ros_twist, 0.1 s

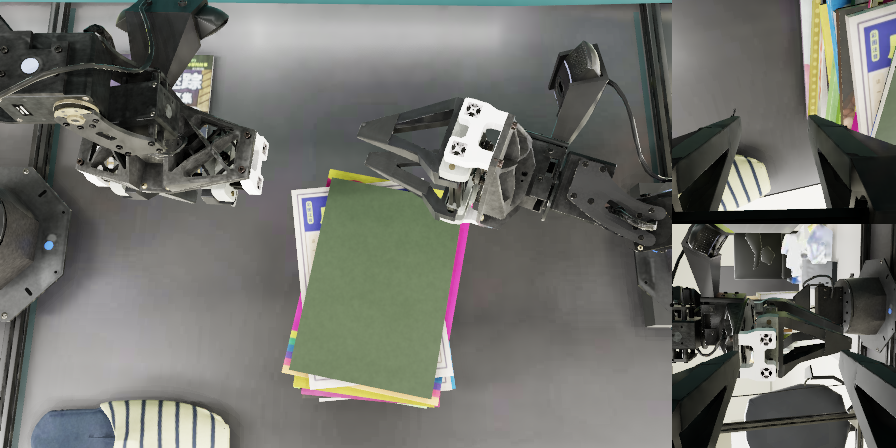R 22 -27 334, 36 92 -15, -2 -16 -99, 55. L 6 133 255, -2 -17 -98, -10 -98 17, 36. Camera -169 0 809, 25 2 -97, 2 -100 -2

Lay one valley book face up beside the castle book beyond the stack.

right_twist: {linear: {x: -0.067, y: -0.120, z: -0.037}, angular: {x: 0.08, y: 0.04, z: 0.01}}
right_gripper: {position: 0.055}
left_twist: {linear: {x: 0.000, y: 0.000, z: 0.000}, angular: {x: 0.00, y: 0.00, z: 0.00}}
left_gripper: {position: 0.036}
